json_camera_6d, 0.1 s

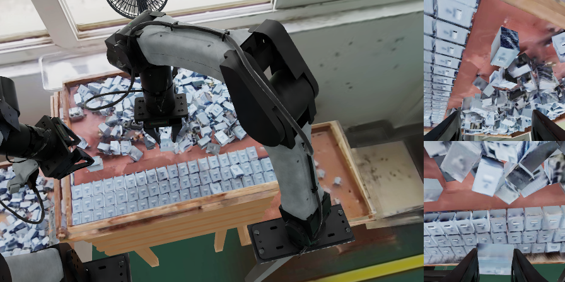R -98 -8 726, 1 69 73, 99 -10 8, 28. L -268 23 699, 38 17 91, -59 -71 38, 56. Camera 737, 1 -47 -88
{"right": {"position": [-0.098, -0.008, 0.726], "rotation": [-0.127, -0.721, 0.682, 0.992, -0.101, 0.078], "gripper": 0.028}, "left": {"position": [-0.268, 0.023, 0.699], "rotation": [-0.712, 0.682, 0.169, -0.593, -0.712, 0.376], "gripper": 0.056}}

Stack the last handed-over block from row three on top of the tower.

{"right": {"position": [-0.125, -0.005, 0.723], "rotation": [0.126, -0.713, 0.690, 0.991, 0.129, -0.048], "gripper": 0.017}, "left": {"position": [-0.268, 0.023, 0.699], "rotation": [-0.712, 0.682, 0.169, -0.592, -0.712, 0.378], "gripper": 0.057}}
